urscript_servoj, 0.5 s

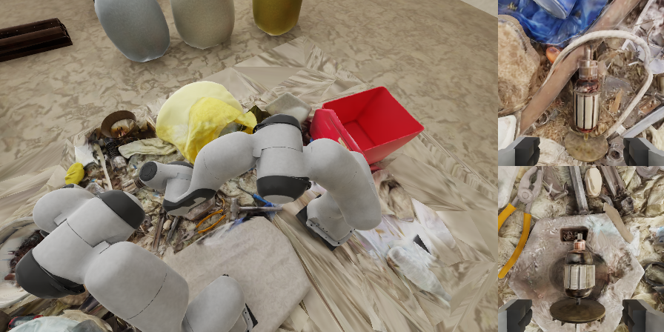R joints 52 41 -7 -99 -4 136 -18, 464 174 178, 5 -12 -99, 92 39 0, 72. L joints 7 43 13 -108 -3 139 18, 546 499 111, -21 6 -98, 70 -68 -19, 63. Camera 35 117 1051, 35 -27 -90, -61 -79 0
servoj([0.9151, 0.7088, -0.1157, -1.7270, -0.0626, 2.3767, -0.3224]) # right
rq_move(21) # right
servoj([0.1148, 0.7448, 0.2283, -1.8861, -0.0551, 2.4329, 0.3172]) # left
rq_move(50) # left

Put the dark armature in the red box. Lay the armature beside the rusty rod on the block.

servoj([0.9151, 0.7088, -0.1157, -1.7270, -0.0626, 2.3778, -0.3224]) # right
rq_move(16) # right
servoj([0.1057, 0.7688, 0.2281, -1.8688, -0.0101, 2.4647, 0.2854]) # left
rq_move(42) # left
